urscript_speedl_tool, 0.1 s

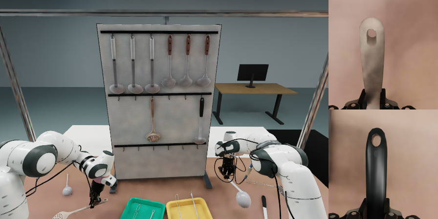R 457 964 1041, 2 99 -10, 98 0 20, 24. L -437 963 801, -33 92 -23, 58 0 -82, 20. Camera 1057, 0 38 92, 100 0 0

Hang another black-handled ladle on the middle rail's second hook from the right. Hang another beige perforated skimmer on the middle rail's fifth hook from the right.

speedl(in_tool([-0.039, -0.033, -0.149, -0.03, 0.13, 0.01]), a=5) # right
rq_move(254) # right
speedl(in_tool([-0.023, -0.012, -0.142, 0.11, 0.10, -0.09]), a=5) # left
rq_move(255) # left
